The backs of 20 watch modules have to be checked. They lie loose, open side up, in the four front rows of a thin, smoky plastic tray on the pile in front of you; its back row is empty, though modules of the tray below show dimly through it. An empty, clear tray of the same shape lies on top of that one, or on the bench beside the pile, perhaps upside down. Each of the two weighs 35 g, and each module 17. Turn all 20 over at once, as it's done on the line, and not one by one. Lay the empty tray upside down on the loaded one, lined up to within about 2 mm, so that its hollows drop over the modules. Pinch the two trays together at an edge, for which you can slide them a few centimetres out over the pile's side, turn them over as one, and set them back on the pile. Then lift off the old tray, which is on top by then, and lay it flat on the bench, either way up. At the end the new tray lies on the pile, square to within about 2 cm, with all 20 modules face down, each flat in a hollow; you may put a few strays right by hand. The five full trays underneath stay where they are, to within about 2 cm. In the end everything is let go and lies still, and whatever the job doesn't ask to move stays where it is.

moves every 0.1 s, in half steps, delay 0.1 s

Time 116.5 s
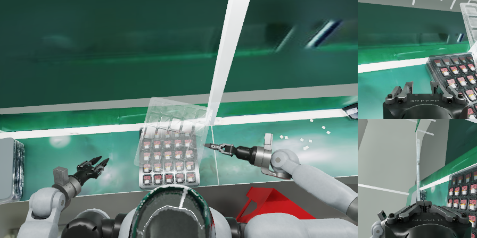C567 R522750331405516527523594526002e640689251 L423778319540566564592469474030e391709184

R502496501570488480499 L514516481476496472500e449462529
R502498501580486477499 L512522474473496473500
R503498502586486474499 L514520475473494473500
R503498502592484474499 L514520478476494472500e455464534
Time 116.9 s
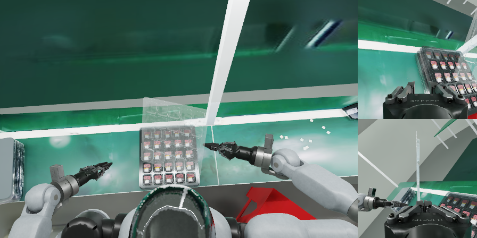C567 R521749330405517526531559575002e640688250 L428780315553566554583446485028e383704190

R502498504593484472499 L516522475476496472500e447452541
R502498504593484472499 L513526472473496473500
R502496504592484474499 L512522477476496475500
R502496504594484475499 L511518478480496477500e461466543
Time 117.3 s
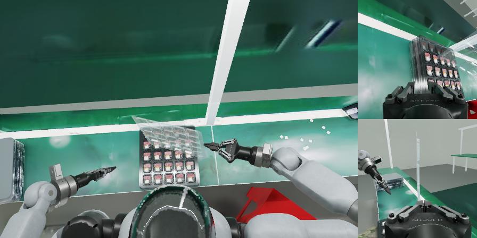C567 R521749330405518526526499597002e640689250 L431783310563563545572431496028e376698196

R502496504594484475499e500510487 L509516482483498482500e462458544
R502496501592484474499e499510484 L506516482485500486500
R503494502588486476499 L505512486488498489500
R502494501584486478499 L506510489490498490500e475468536
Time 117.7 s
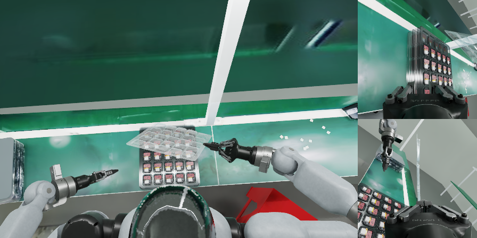C567 R521750329406520527504427568002e640690248 L434785307571559539562422506028e369692204

R502496501572488481499 L506508492490498490500e470458547
R500496503560490483499 L504510488490500490500
R500508503548490489499 L503510490492498491500
R499518504538490493499 L504510491490498490500e481478536
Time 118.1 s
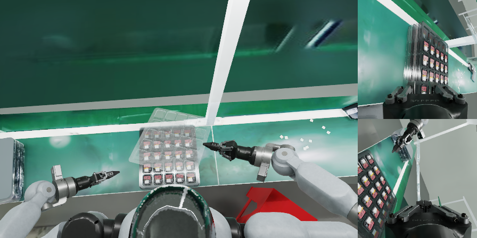C567 R521750328406519527489404527002e640691249 L435786305574556537556418512028e365688211

R498548509527486497499 L506506492490498490500e479474542
R496566509520484503499 L503508490492500491500
R498558509513490502499 L500506493495500494500
R500560510508490503499 L501506496495498496500
